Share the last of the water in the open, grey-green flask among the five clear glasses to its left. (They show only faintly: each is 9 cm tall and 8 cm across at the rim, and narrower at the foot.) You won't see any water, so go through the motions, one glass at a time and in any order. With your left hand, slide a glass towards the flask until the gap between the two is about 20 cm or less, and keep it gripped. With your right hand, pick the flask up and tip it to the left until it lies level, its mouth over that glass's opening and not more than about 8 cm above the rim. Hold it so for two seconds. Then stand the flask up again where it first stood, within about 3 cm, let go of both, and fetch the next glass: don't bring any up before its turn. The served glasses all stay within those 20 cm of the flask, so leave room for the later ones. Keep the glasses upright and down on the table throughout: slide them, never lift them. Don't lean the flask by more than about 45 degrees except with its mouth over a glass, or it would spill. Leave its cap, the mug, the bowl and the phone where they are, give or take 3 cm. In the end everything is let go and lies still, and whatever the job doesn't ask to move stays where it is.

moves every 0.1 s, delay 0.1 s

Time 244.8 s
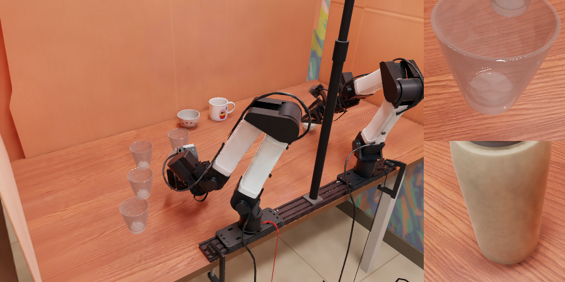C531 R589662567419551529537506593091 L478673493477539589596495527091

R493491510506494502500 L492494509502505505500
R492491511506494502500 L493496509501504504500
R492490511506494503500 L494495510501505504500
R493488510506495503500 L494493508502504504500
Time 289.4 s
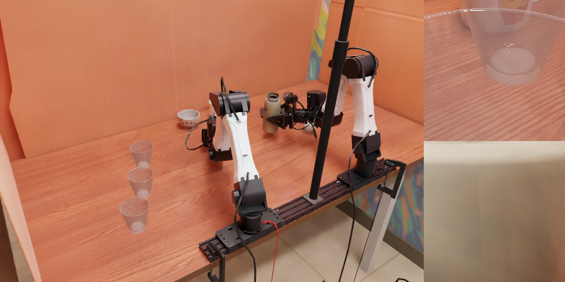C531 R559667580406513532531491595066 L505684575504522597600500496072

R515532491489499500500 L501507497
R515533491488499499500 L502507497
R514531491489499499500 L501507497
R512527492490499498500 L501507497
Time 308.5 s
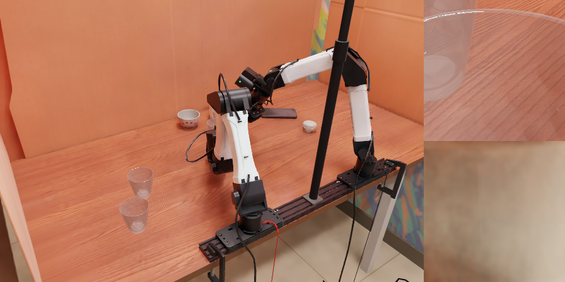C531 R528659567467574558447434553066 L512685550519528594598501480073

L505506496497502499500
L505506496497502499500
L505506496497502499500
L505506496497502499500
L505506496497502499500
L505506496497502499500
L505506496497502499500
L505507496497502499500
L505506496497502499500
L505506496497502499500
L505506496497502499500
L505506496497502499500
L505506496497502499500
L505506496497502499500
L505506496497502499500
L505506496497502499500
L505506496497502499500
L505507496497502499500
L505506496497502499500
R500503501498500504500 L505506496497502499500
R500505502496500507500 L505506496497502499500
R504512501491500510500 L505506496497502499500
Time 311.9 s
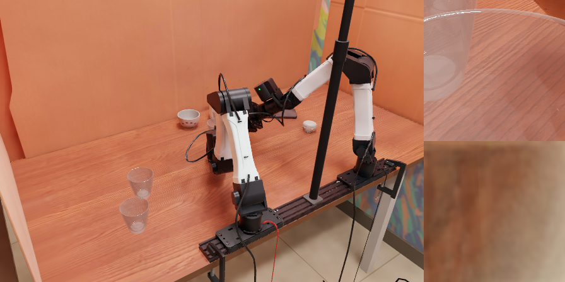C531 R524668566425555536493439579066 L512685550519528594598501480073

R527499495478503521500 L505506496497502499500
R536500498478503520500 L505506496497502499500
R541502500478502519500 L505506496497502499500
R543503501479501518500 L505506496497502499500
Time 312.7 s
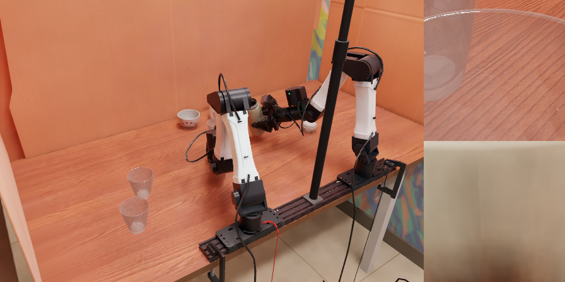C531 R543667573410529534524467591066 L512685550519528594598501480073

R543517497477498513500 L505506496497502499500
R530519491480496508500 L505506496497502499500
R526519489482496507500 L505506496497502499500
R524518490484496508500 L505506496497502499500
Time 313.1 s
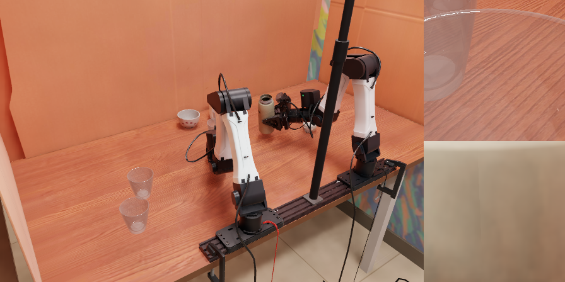C531 R554667578408520534531482593066 L512685550519528594598501480073

R527520493484498507500 L505506496497502499500
R520520490485498504500 L505506495497502499500
R516518488488497503500 L505506496497502499500
R514517488490497502500 L505506496497502499500
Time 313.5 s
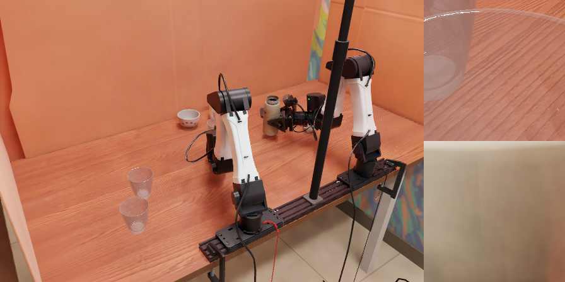C531 R559670580407514533532492594066 L512685550519528594598501480073

R515519490490498501500 L505506496497502499500
R514518490491498500500 L505506496497502499500
R512515489492498501500 L505506496497502499500
R510512489493498500500 L505506496497502499500
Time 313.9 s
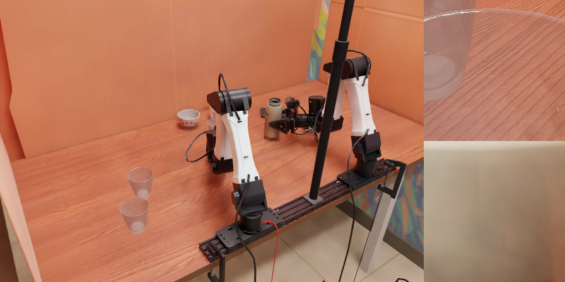C531 R561673580406514532532495595066 L512685550519528594598501480073

R509510488493498500500 L505506496497502499500
R508508488494498500500 L505506496497502499500
R508509488494498500500 L505506496497502499500
R508509488494498499500 L503504497497501499500
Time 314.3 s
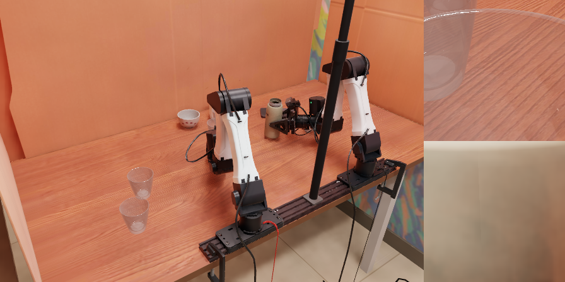C531 R562674580406513532532496595066 L512685550519528594598501480073

R509509488493498499500 L502502498497501499500
R506506491495498499500 L500500500497500499500
R503502494497499500500
R501500497499499500526 L500500499498500500520
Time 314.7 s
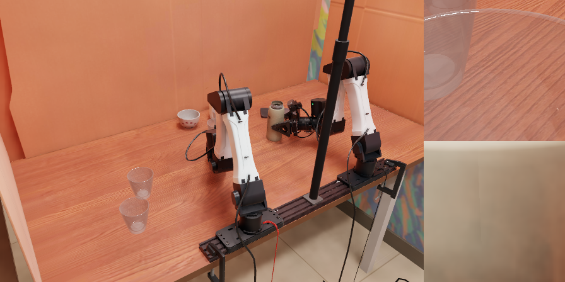C531 R563676578406515530531500595066 L512685550519529594598500480073

R501499499500500500526 L500500499499500500520
R501499500500500500515 L499495501502500500511
L498492503503499501500
L498492503503499501500
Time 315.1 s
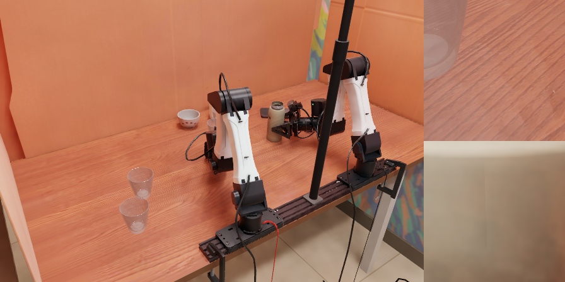C531 R564676577406515529530501596091 L513687549520533592598498479091

L498492503
L498493502
L498494502
L499495501
L499496501
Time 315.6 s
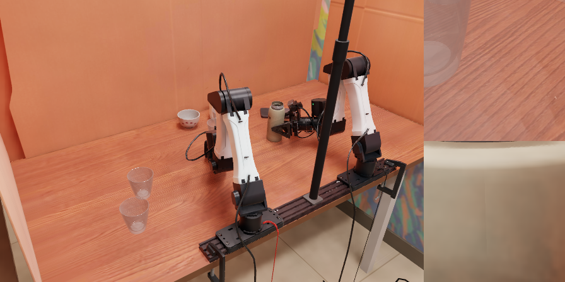C531 R564676577405515529530501596091 L513686550519532593598499480091

L499496501
L500496501
L500496501
L500496501
L500497501
hold
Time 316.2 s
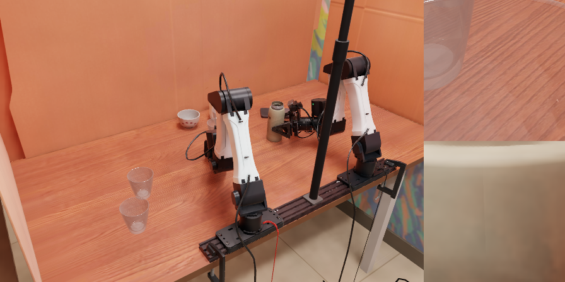C531 R564676577406515529530501596091 L513686550519531593598500480091

hold
hold
L498497491497500500500
L496495483495500501500
L493493472492500502500
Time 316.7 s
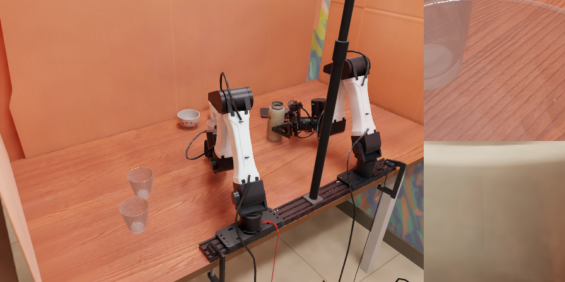C531 R564676577406515529530501595091 L513685549519532593598499480091

L490493466491501503500
L487493462492501503500
L487492463493501504500
L485494463493501503500
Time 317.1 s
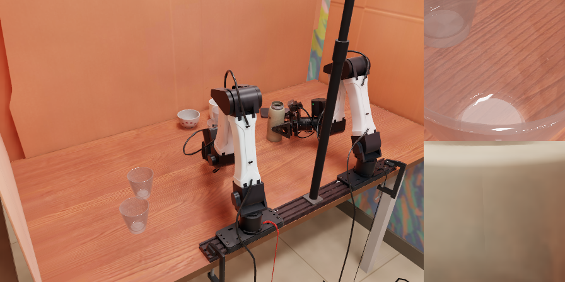C531 R564676577406515529530501595091 L510682537517543589598497483091

L484494464493501503500
L481493466494501503500
L480493467495501503500
L478493469496500503500
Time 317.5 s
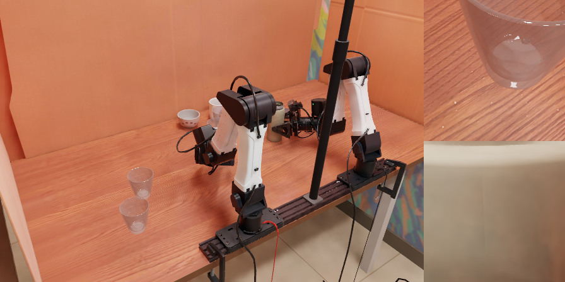C531 R564676577406515529530501595091 L503679525513552584599497487091

L477494470496500503500
L476493471497500503500
L474489474498500503500
L472484477499500504500
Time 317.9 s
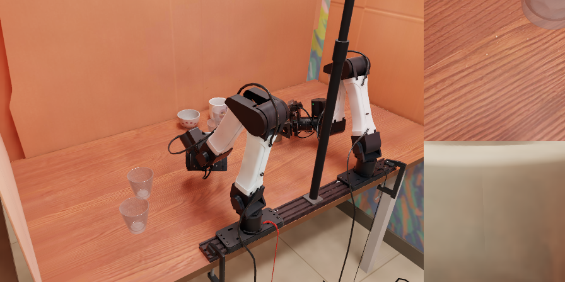C531 R564676577406515529530501595091 L495679513508560580600495494091

L472482478500500504500
L472482476500499504500
L473482475500499504500
L474481474500499505500
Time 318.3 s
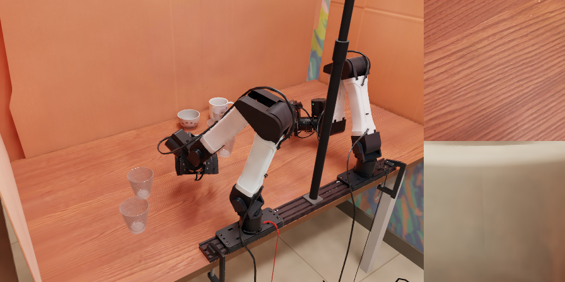C531 R564676577406515529530501595091 L487677503503564577600494501091

L474480474500499505500
L475481473499499504500
L475481473499499504500
L475481472499499505500
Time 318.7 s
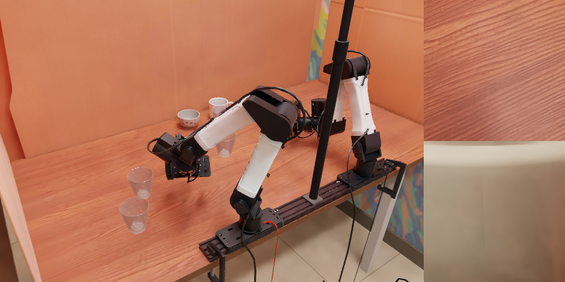C531 R564676577406515529530501595091 L479673492498568573600494508091

L475482471500499505500
L475483470500498504500
L476485470500498503500
L476487469499499502500
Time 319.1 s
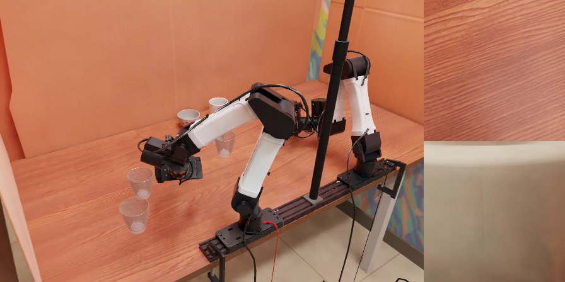C531 R564676577406515529530501595091 L472668481491571570599497515091

L476488469499499501500
L476489468500498502500
L476490467499498502500
L477492466499498501500
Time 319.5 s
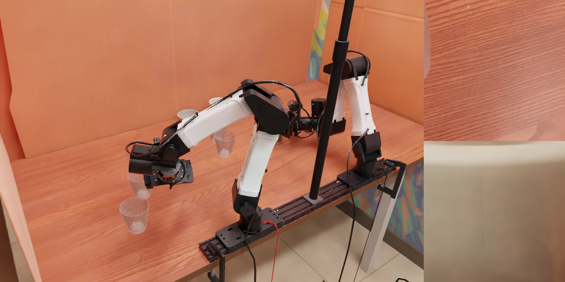C531 R564676577406515529530501595091 L465664470487573567598498521091

L477493465499498501500
L478495463499498501500
L479496462499498501500
L479498462499498501500
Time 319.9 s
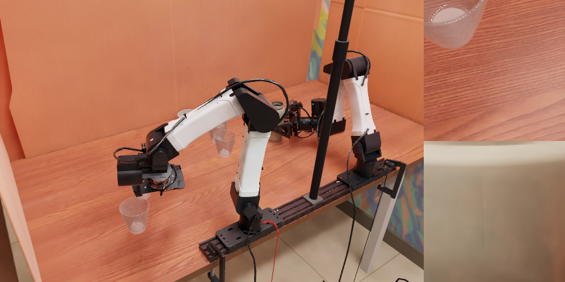C531 R564676577406515529530501595091 L459662458484575564596498527091

L480500462499499501500
L486501474
L487504477501500500500
L489504478
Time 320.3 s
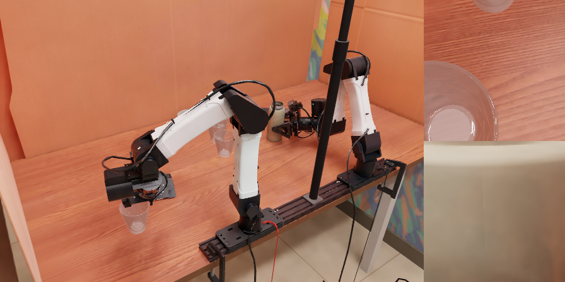C531 R564676577406515529530501595091 L453662447481576562595500530091

L488505476502499499500
L491504483
L492505487
L493507489503500500500
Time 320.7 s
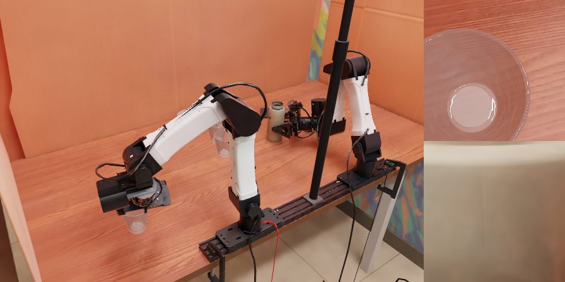C531 R564676577406515529530501595091 L451663442480577561595500531091

L494508489504499500500
L494508490504499500500
L493507492505500500500
L492507492505500500500
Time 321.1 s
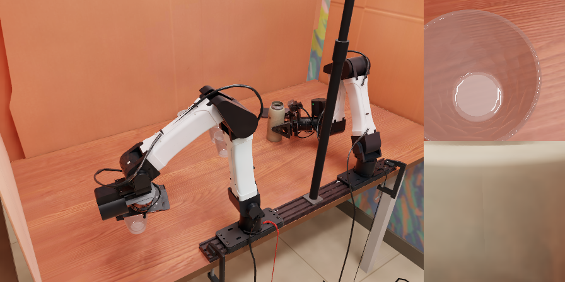C531 R564676577406515529530501595091 L450664439480576561595499532091

L491506492505500501500
L492504494505500501500
L493502496505500501500
L493500497504499501500
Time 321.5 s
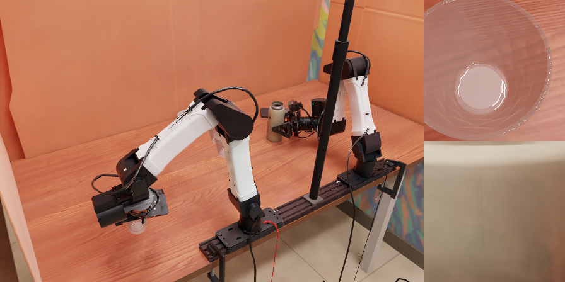C531 R564676577406515529530501595091 L449667437481576562595498531091

L494500498504499501500
L494500498504499501500
L494500498504499501500
L495500499504499501500
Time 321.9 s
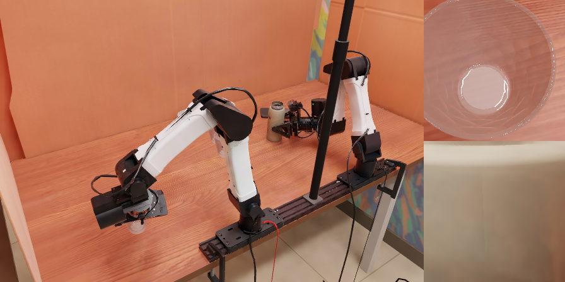C531 R564676577406515529530501595091 L449667437481576563595498531091

L498500500
hold
hold
hold
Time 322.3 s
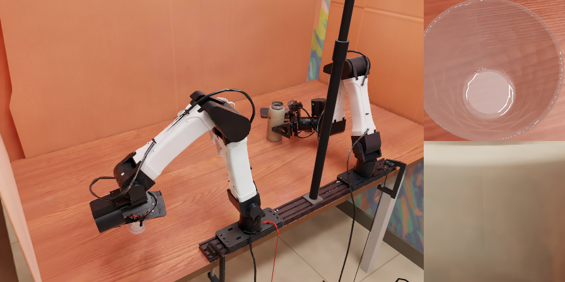C531 R564676577406515529530501595091 L448667436479573565595498532091

hold
hold
L499508502504500501500
L497516504508500502500
L495525510513500504500
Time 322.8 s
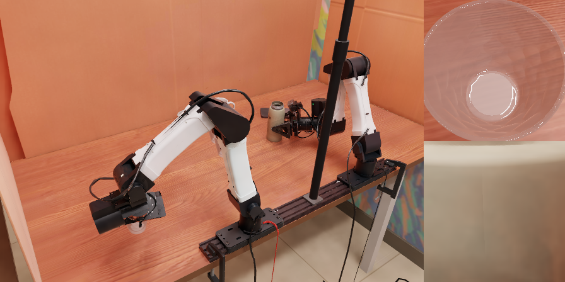C531 R564676577406515529530501595091 L447667436479573565595499532091

R500501500 L497531517518501504500
L499530524521501504500
L500525525520501504500
L501517524517500503500
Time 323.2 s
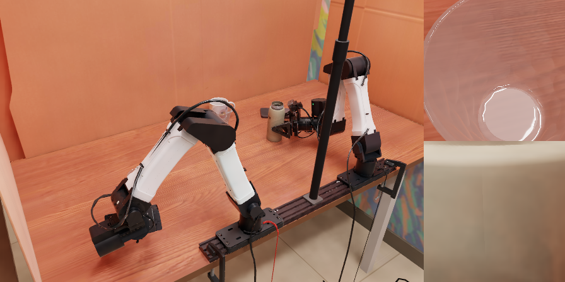C531 R564676577406515529530501595091 L443678439474560576595500532091

L502511523515500503500
L502508522513501501500
L504507522512501500500
L504507519510501500500
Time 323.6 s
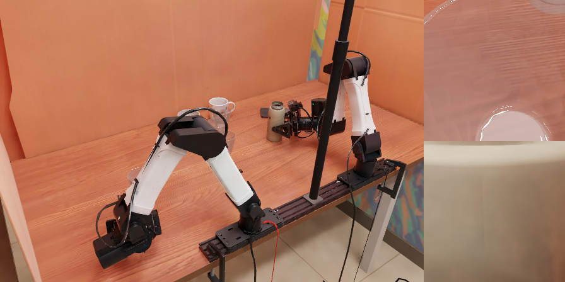C531 R564676577406515529530501595091 L441682443470548583594501533091

L505506517509501499500
L505506516508501499500
L505506516507501499500
L505505516507501498500
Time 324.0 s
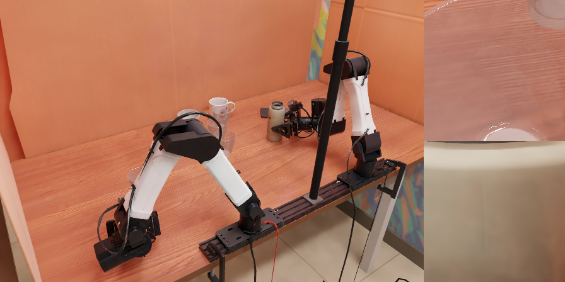C531 R564676577406515529530501595091 L440683445469542586594502533091

L506505515507501497500
L507504513505501496500
L508504510504500496500
L508503509503500496500
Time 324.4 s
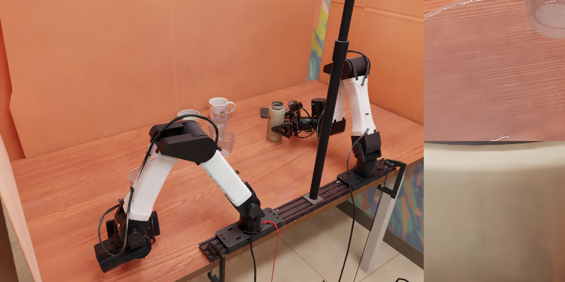C531 R564676577406515529530501595091 L440684448469537587595503532091

L508503509503500495500
L508503508503500495500
L508503508502501495500
L506502506502501496494
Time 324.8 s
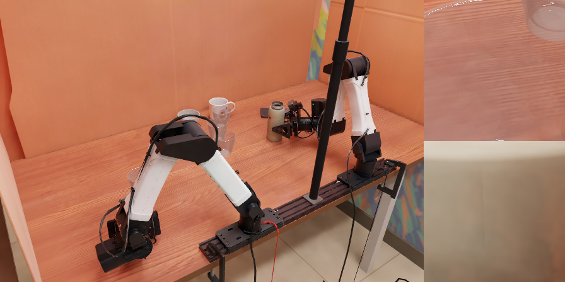C531 R564676577406515529530501595091 L440684449469536588595502533091

L504501504501500498494
L503501502501500498488
L502501501500500498488
L499500500500500500488
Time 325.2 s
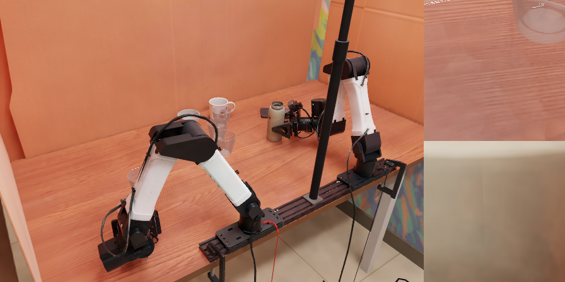C531 R564676577406515529530501595091 L442685450470536588595499532081

L499500500500500500488
L499500500499500501488
L499500500499500501494
L500500500500500500494
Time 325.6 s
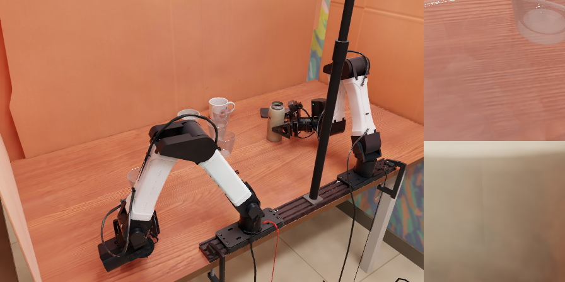C531 R564676577406515529530501595091 L442685450470536588595499532071

L500500500500500500494
L500500500500500500504
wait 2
L505504504
L510508508500501500500
L521508516
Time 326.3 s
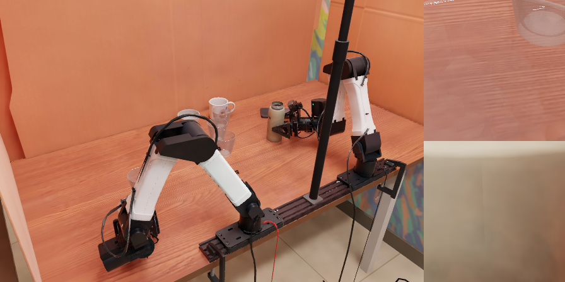C531 R564676577406515529530501595091 L442685450469534589594499533072

L529509522497504498500
L535509526495505496500
L535509525494505497500
L535509525494505497500
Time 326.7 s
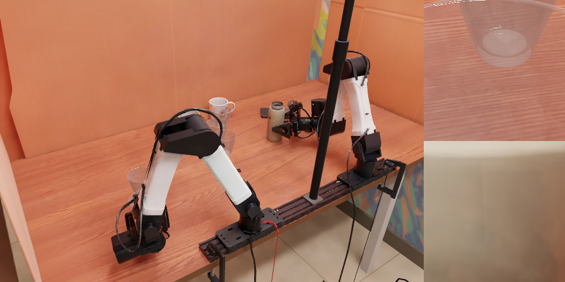C531 R564676577406515529530501595091 L449685459472530591595500530072

L535509525494505496500
L534509525494505496500
L533509525494505497500
L533509525494506496500
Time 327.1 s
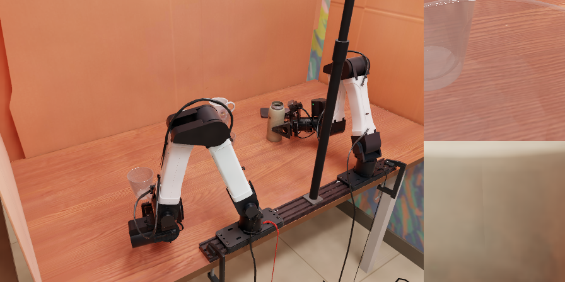C531 R564676577406515529530501595091 L459685467476530592597500525071

L533509525494506495500
L532509525493506496500
L531508525493506496500
L531509525494507495500
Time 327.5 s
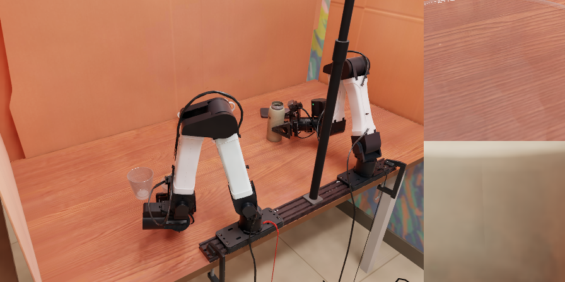C531 R564676577406515529530501595091 L471685478486531594599502514071

L530508524494507495500
L529508524494507496500
L529508524494507496500
L529508524494506495500
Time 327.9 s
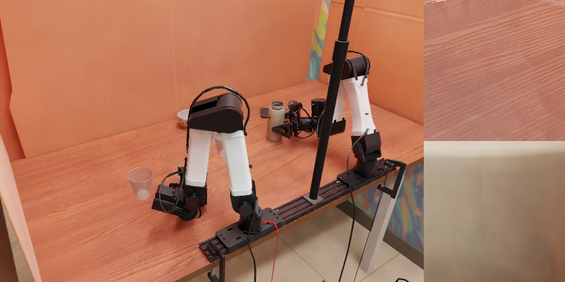C531 R564676577406515529530501595091 L481685488498532595600503501071

L528508523494506495500
L529508523494506494500
L527508523494506495500
L527508523494505495500
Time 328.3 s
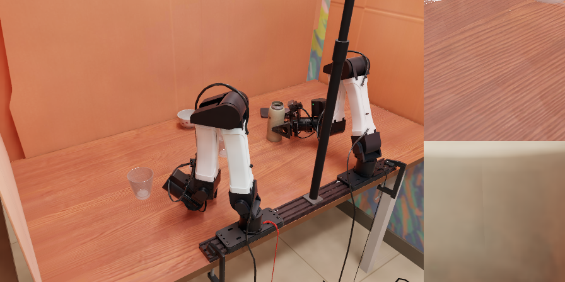C531 R564676577406515529530501595091 L492685498511532594599504487071

L527508522494505495500
L528508522494505494500
L527508521494504495500
L527508521495503496500
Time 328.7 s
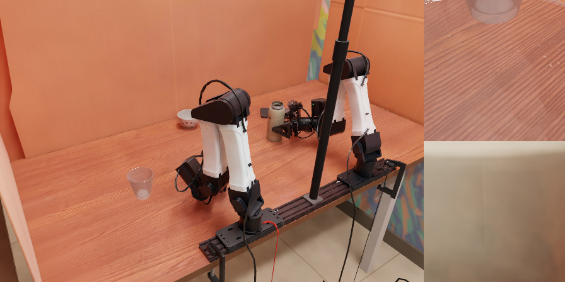C531 R564676577406515529530501595091 L502685506522533592597504475071

L527507521495502496500
L526508521494501496500
L525507521494500497500
L523507523495499498500
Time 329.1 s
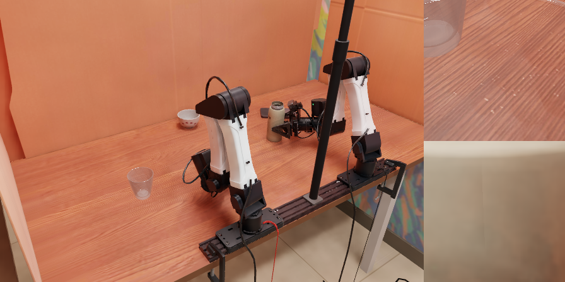C531 R564676577406515529530501595091 L514685514533533588593502464071

L520507524496497499500
L508507518496495500500
R500500500500500500494 L505507517496494500500
R500500500500500500494 L504506516496494501500
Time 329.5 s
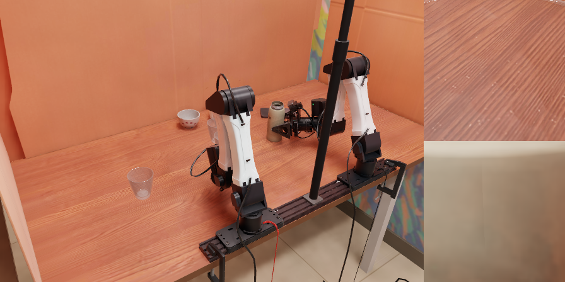C531 R564676577406515529530501595090 L525685521540534585591499458071

R500500500500500500488 L506506517497495501500
R500500500500500500488 L502506514497494501500
R500500500500500500488 L500506512497494501500
R500500500500500500488 L499506511497494502500
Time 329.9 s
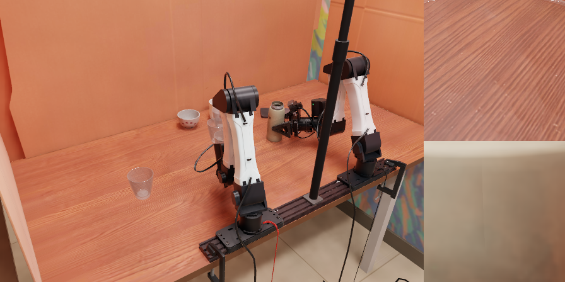C531 R564676577406515529530501595076 L529685524541534585590499457071

R500500500500500500488 L499506510497494502500
R500500500500500500488 L498506509497495501500
R500500500500500500494 L498506509498495501500
R500500500500500500494 L498506509498495501500
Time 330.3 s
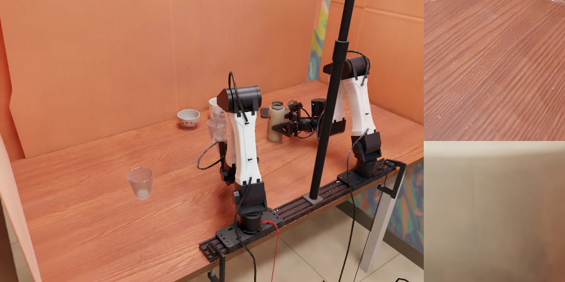C531 R564676577406515530530501595066 L532685527540535585591499458071

R500500500500500500494 L498507508498495502500
R500500500500500500504 L496506506497495502500
L494506504497495501500
L493506503498496501500
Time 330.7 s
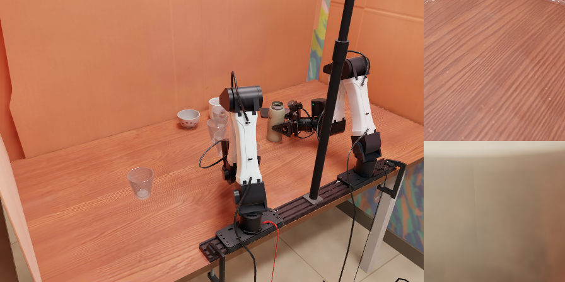C531 R564676577406515530530501595066 L534685528540535585591499458071

L493506503498496501500
L493506503497496501500
L492506503497495502500
L493506502498496501500
L494505501498496501500
L494506500498497501500
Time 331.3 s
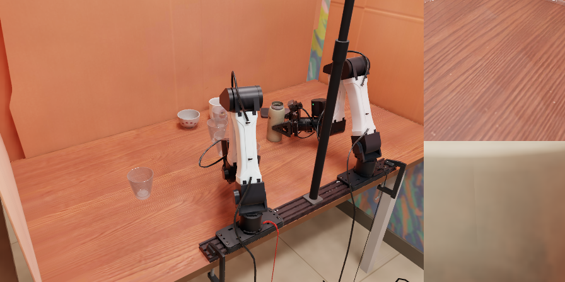C531 R564676577406515530530501595066 L534685529539535585591499458071

L494506500498497501500
R497495496 L495506500498497501500
R494489492501499499500 L496506499498497501500
R488482484504498497500 L496506499498497501500
R483475477507497495500 L495506499498497501500
R477469471513495493500 L496506498497497501500
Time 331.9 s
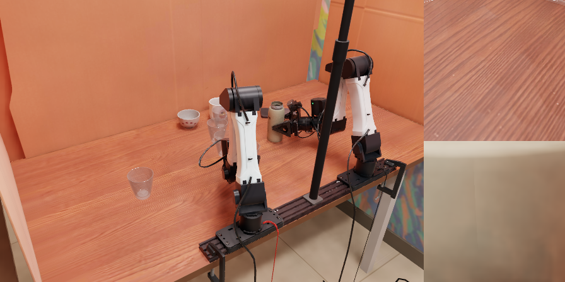C531 R563676575407520530531503595066 L533685530539535585591499459071

R476463471518495493500 L496506498498497501500
R476462471521495492500 L496505499498498501500
R477465471522495491500 L496506498498498501500
R478469471523496490500 L496505498498498501500
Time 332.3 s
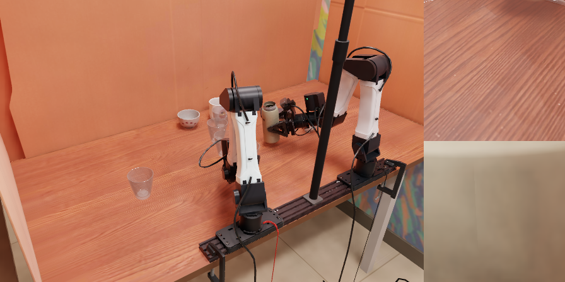C531 R556670564408529525524492597066 L533685530538535586591499459071

R479470472524496490500 L497505498498498501500
R479472474525496489500 L497505498498498501500
R479473476526496489500 L497505498498498501500
R479471483527496489500 L496505498498498501500
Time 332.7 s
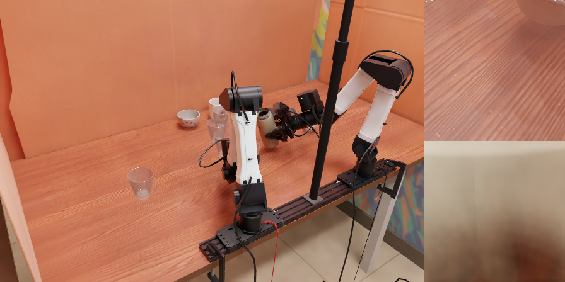C531 R552669552412541522514477596066 L533685530538535586591499459071

R480469488528496489500 L496505498498498501500
R484469495528497489500 L497505498498498501500
R487469500527496490500 L497505498498498501500
R490468507527496490500 L497505498498498501500
